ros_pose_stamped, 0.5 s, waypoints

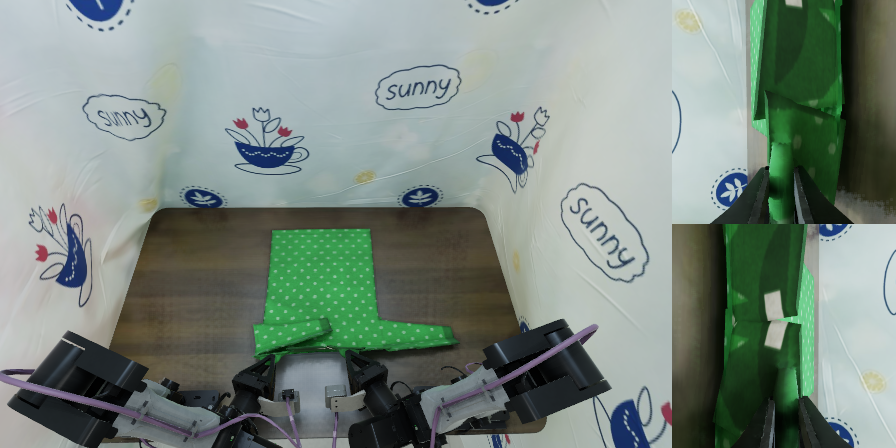R 88 -74 75, 81 47 -34, 37 2 93, 11. L 82 100 74, 87 -35 -35, -38 -1 -92, 11. Camera -97 -17 880, 55 -3 -83, -2 -100 3
right_pose: {position: {x: 0.0884, y: -0.0735, z: 0.0751}, orientation: {x: 0.467, y: 0.672, z: 0.522, w: 0.243}}
right_gripper: {position: 0.0114}
left_pose: {position: {x: 0.0823, y: 0.0999, z: 0.0743}, orientation: {x: -0.510, y: 0.645, z: -0.496, w: 0.279}}
left_gripper: {position: 0.0114}

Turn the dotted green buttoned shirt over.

right_pose: {position: {x: 0.0822, y: -0.0869, z: 0.0681}, orientation: {x: 0.479, y: 0.678, z: 0.507, w: 0.234}}
right_gripper: {position: 0.0000}
left_pose: {position: {x: 0.0681, y: 0.0859, z: 0.0677}, orientation: {x: -0.521, y: 0.647, z: -0.491, w: 0.262}}
left_gripper: {position: 0.0000}
